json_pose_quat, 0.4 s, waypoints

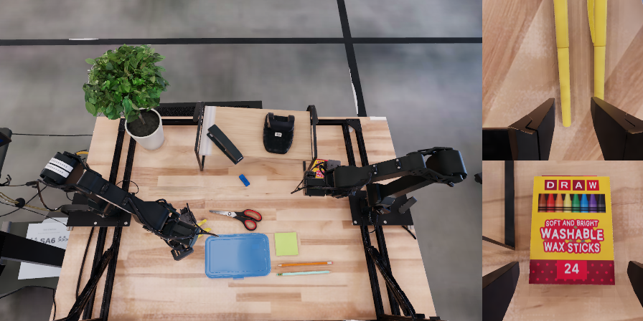R 97 -304 52, 50 -7 -87, -14 -99 0, 79. L -98 212 47, 1 -9 -100, -88 -48 3, 25. Camera -291 14 1051, 42 -1 -91, -1 -100 1
{"right": {"position": [0.097, -0.304, 0.052], "rotation": [0.016, 0.963, -0.068, 0.259], "gripper": 0.079}, "left": {"position": [-0.098, 0.212, 0.047], "rotation": [0.033, 0.860, -0.508, 0.028], "gripper": 0.025}}

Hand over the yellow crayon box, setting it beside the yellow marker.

{"right": {"position": [0.114, -0.305, 0.024], "rotation": [0.016, 0.963, -0.074, 0.260]}, "left": {"position": [-0.084, 0.170, 0.069], "rotation": [0.096, 0.824, -0.551, 0.089], "gripper": 0.026}}
